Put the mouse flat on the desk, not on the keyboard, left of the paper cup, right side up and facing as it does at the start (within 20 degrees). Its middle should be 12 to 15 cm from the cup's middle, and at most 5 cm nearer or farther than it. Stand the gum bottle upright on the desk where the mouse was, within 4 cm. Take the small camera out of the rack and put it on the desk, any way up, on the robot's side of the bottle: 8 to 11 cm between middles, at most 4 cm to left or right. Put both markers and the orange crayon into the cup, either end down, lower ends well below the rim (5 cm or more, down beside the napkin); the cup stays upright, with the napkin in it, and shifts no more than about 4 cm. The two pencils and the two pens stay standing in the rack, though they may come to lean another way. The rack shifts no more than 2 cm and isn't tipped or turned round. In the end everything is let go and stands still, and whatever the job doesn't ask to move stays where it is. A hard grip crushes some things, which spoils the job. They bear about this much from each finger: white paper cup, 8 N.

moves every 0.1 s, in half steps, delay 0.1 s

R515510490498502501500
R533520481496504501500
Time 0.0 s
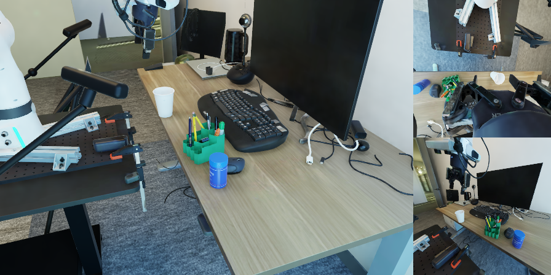C531 R445572497478595521461472588089e350470463

R567540460494508502500
R597556440489512502500
R627574423485514503500
R644586414483516504500
R654592410482516505500
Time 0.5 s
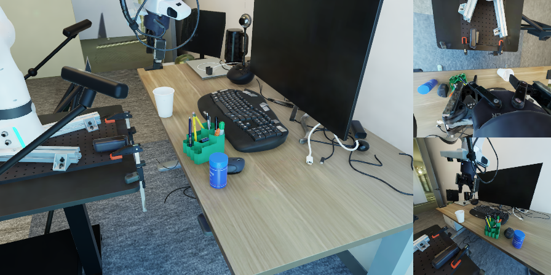C531 R457580489479596518468476591089e361472466

R658594409482516505500
R661594410482514505500
R661594410482514505500
R662592412481516503500
R662592412481516503500
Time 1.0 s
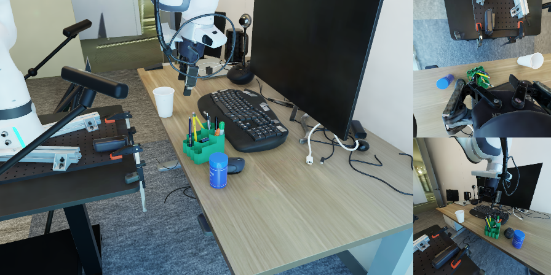C531 R483596473479597511478484596089e388482471

R662592412481518503500
R661592413482518505500
R651594417483520507500
R646598420484520506500
R617606434486516504500
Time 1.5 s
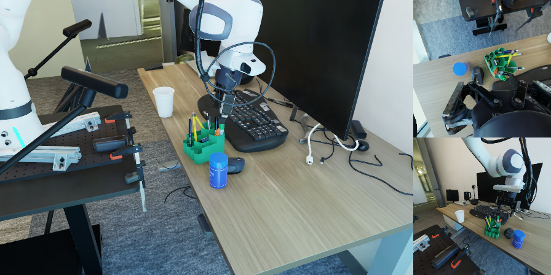C531 R509613457480598502489495599089e412503471

R589612450491512504500
R552604473493508504500
R524592489498506504500
R509562499
R504540502
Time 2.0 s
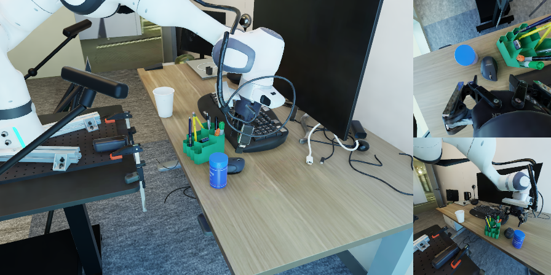C531 R520633449478597498494501600089e424526468

R508518502
R510506501
R510502501
R509502499
R507504500
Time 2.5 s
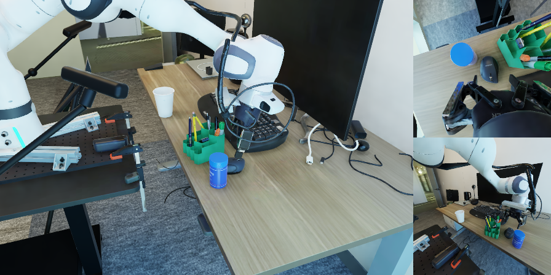C531 R520636449477597498494501600089e425528468

R506504498
R503504498
R502504499
hold
hold
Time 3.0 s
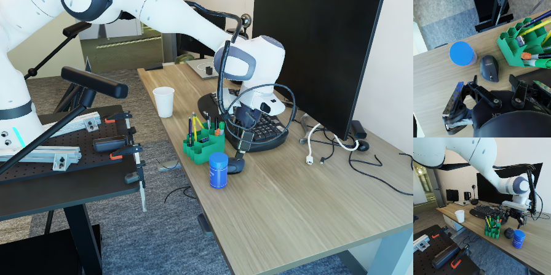C531 R521636449478598499496500600089e425529467

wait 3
R499518498500502500500
R499538496501504497500
R497552495
R494558494
R489554498
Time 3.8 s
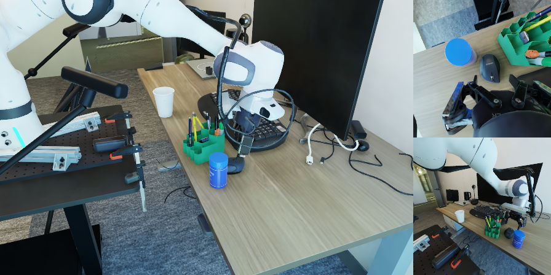C531 R521641449479598499497500600089e426531467

R486548500
R485542503
R483538504
R486526504
R487518506
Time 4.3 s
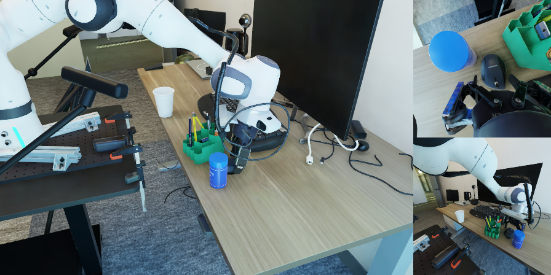C531 R520650448479598499498501600089e427535467

R490508507
R493502507
R493500507
R493500507
R492500506
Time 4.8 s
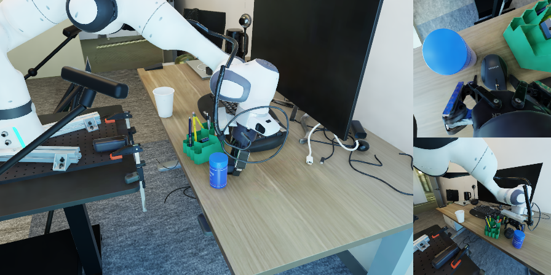C531 R520651448479598499498501600089e427536467

R492498506
R492494503
R494492502
R496490501
R497492499
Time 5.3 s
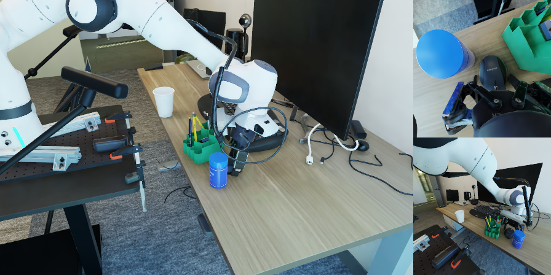C531 R519652449479598499498500600089e427535467

hold
hold
hold
R501504497
R502502499
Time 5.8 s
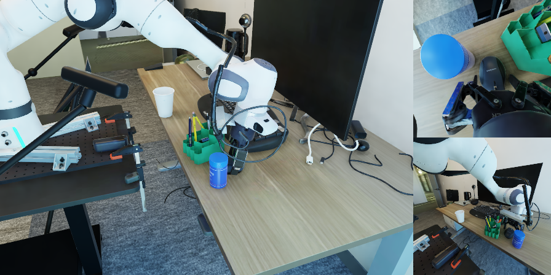C531 R518651449479598500498500600089e426534467

R503502498
R503502498
R503502498
R503502498
R503502498
R503502498
R503502498
R503502498
R503502498
R503502498
R503502498500502500460
R503502498500502500460
R502502499500502500460
R500502500500502500460
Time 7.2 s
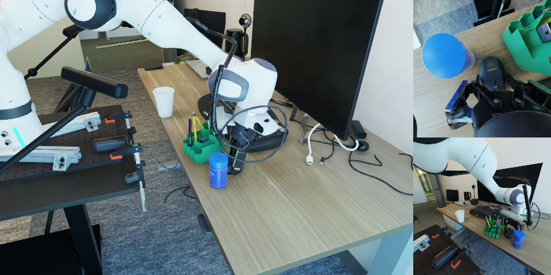C531 R518651448479598500498500600073e426534467

R501502502498500501460
R501502502498500501460
R499502503498502501460
R498502501
R497502502
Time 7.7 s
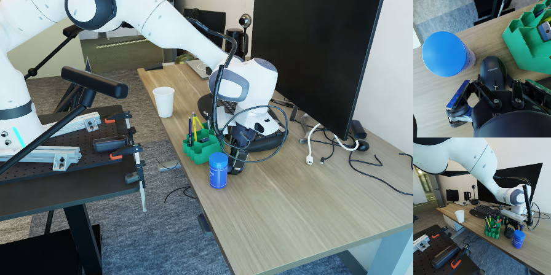C531 R519651448480598499497500600070e426535467

R497502502
R497502502
R496502501
R511484505
R523464509
R531420511
R534380508
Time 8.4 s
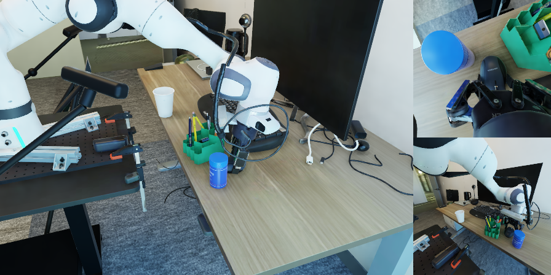C531 R520650449479598499499500600070e427535467

R530338506
R524310503
R500302529
R479308555
R444350597
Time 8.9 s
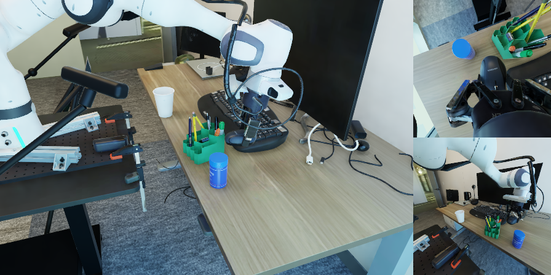C531 R527623453480598499499501600070e425529468

R416392630
R387436652
R374464658
R369480654
R366484649
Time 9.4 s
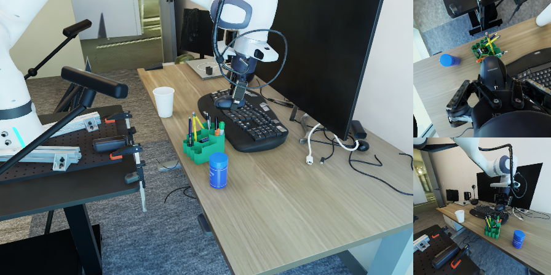C531 R517608479478598498498501600070e416512479

R367482646
R368478645
R371476646
R374476646
R377478644
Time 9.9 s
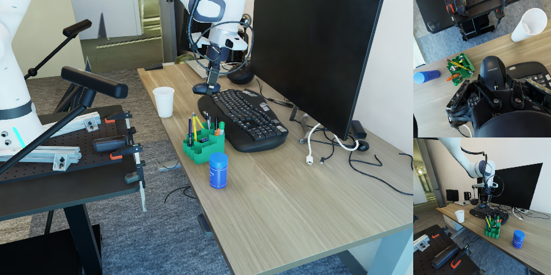C531 R498609510477597498498502600070e405499489

R379480643
R382480641
R386480640
R388480639
R391482640505500497490
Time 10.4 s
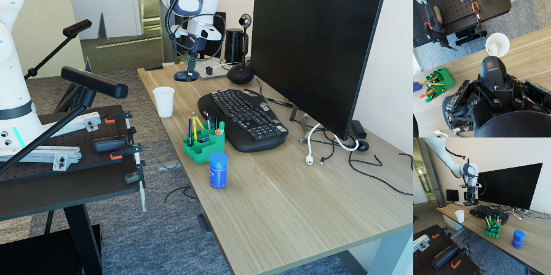C531 R478608541477597497498502600070e395494497

R394488637505500497490
R397494638505500497490
R407522624505502497490
R418550615
R442590579
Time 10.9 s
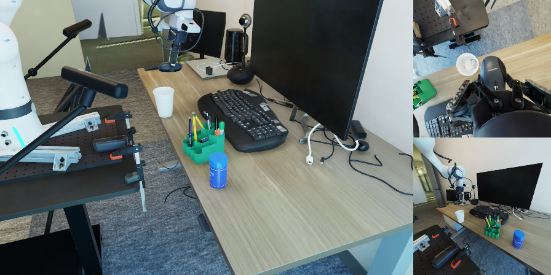C531 R461609567478598497497502600070e390493504

R464618550
R484630520
R496630505
R499610503506502501490
R501588504507502500490
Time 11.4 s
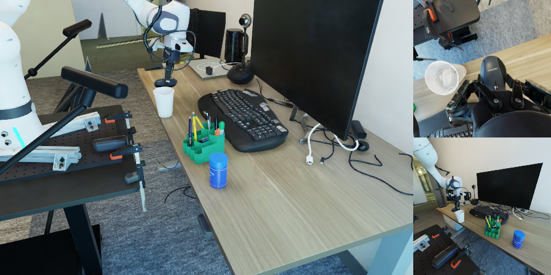C531 R453633577479598496498503600070e393503513

R501554509507500500490
R502530511507498500490
R505506511507498500490
R504494509509498499490
R504488509509498499490
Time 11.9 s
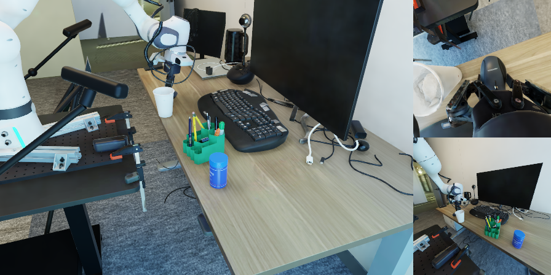C531 R453645577479598496499504600070e396510516

R500488507508498502490
R499488506508498502490
R499488506508498502490
R499488503506498501490
R499488498
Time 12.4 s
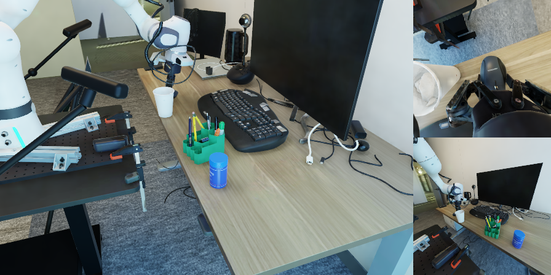C531 R453645578479598498499502600070e396510516

R496490498
R496490498
R495492496
R495496496
R494498494
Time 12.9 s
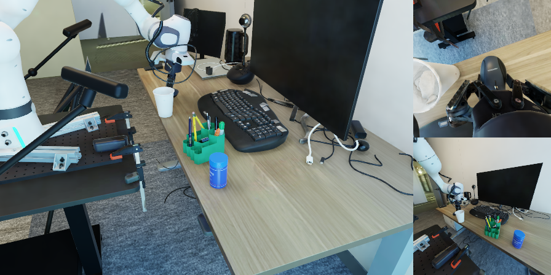C531 R454644579479598499498500600070e396509516

R494500494
R495500496
hold
hold
hold
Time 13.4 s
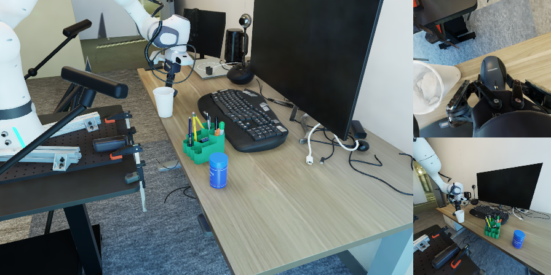C531 R453644578479598499498501600070e396509516

hold
R503516501
R504534499
R506542498
R507550500
R508548502
R508542504
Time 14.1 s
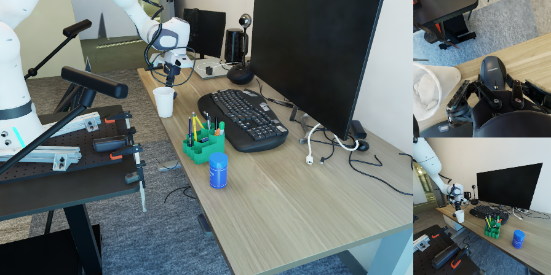C531 R453647577478598498498501600070e396510516

R507532507
R509522511
R509518511
R511516509
R511516509
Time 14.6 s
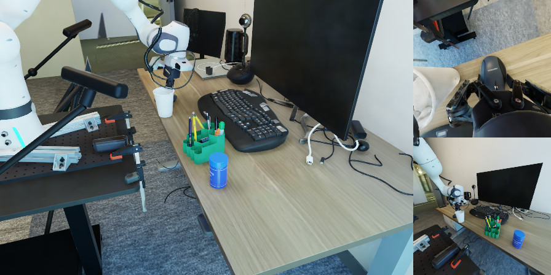C531 R452650577479598498498501600070e397512517

R511516509
R511514509
R508512509
R506506506
R502506503
R500506500
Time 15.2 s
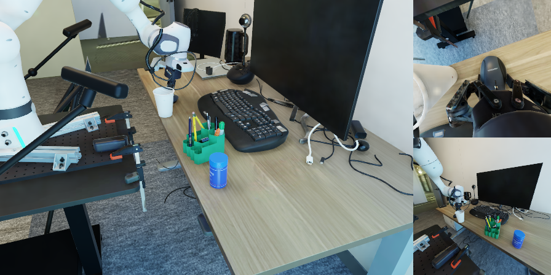C531 R454651578479598499498500600070e398513517

R499506498
R498506497
R498506497
R498506497500500500519
R498506497500500500519
R495482496500500500519
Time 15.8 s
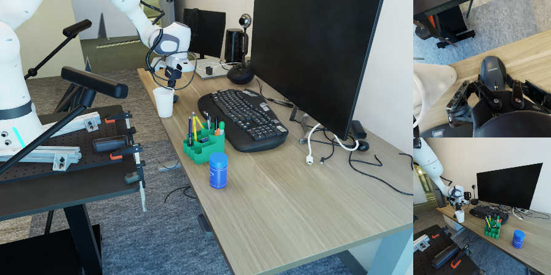C531 R454651578479598499498500600073e398513517

R495458496500500500512
R499406498
R498360497
R495314489
R493288478
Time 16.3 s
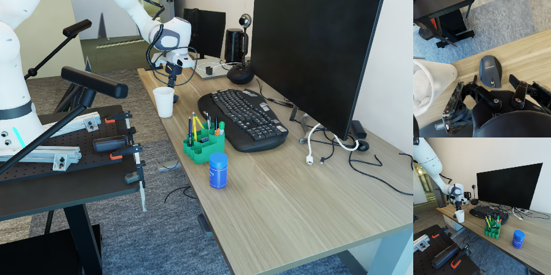C531 R455643580479598501498499600089e396509515

R501294437
R510310400493500497500
R523362350494500494500
R528406318494498494500
R531448297494496494500
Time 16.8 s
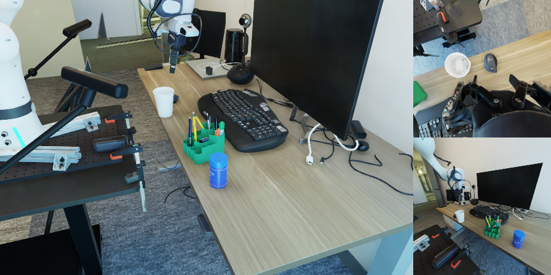C531 R462612571481598502498497600089e390494505

R530472293494496494500
R532480299496496493500
R533482308498496489500
R534482312498494489500
R535480314499494488500
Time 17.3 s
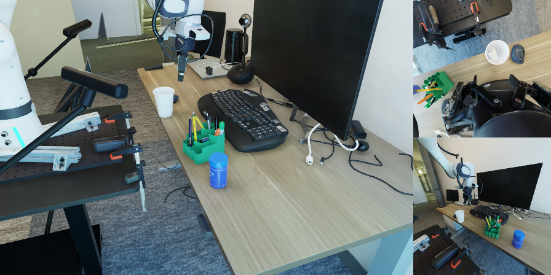C531 R473609535483599500497499600089e389487492

R536480315499494488500
R537480317499494488500
R538480319498494489500
R540480322498494489500
R541480324498494489500
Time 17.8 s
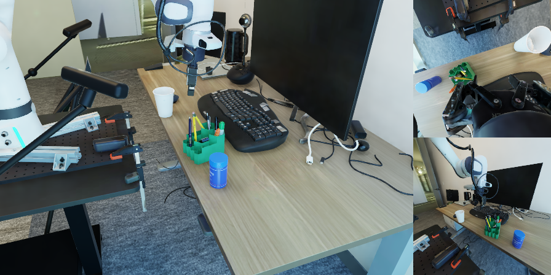C531 R484609500489599500494499600089e390485483

R544482324499494491500
R547484325499494491500
R554486328498494489500
R560490330498494489500
R566492332499496491500
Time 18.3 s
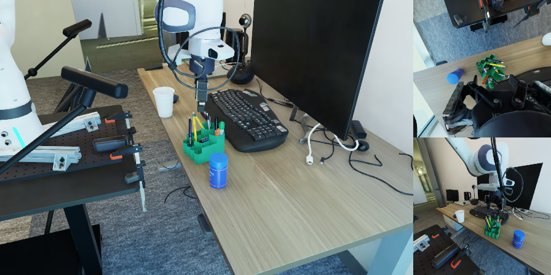C531 R494607466494600500492499600089e394486474

R566500336499496491500
R569504337499496491500
R560530366500496493500
R550554395499496496500
R535572441
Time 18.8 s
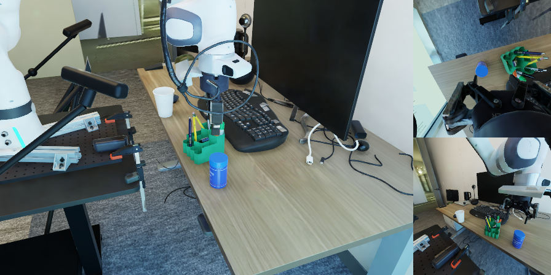C531 R503610435498600501490499599089e402492466

R527578475
R521560498
R516536506
R512510504
R510492501
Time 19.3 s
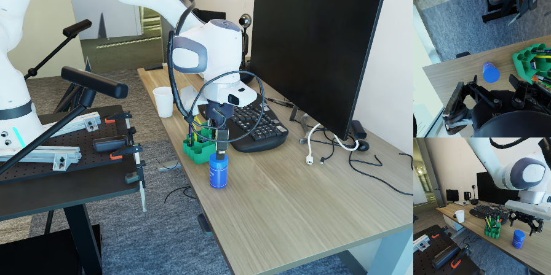C531 R506625430497600500489500599089e410501464

R509482499
R509482499
R506482498
R503486501
R498488501
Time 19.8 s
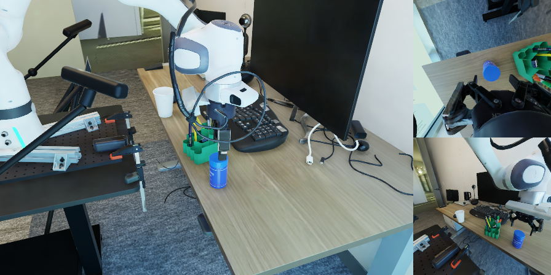C531 R508624430499600500488500599089e411501464

R497490502
R495492503
R494496502
R492498503
R492500503
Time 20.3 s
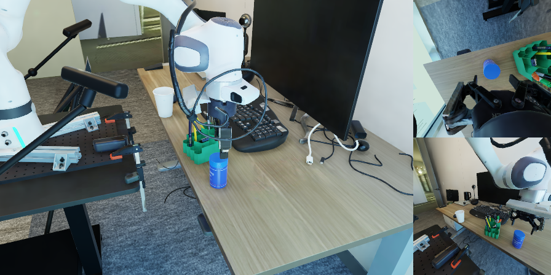C531 R508623430500600500488500599089e410501464

R492502503
R494500502
R497500502
hold
hold
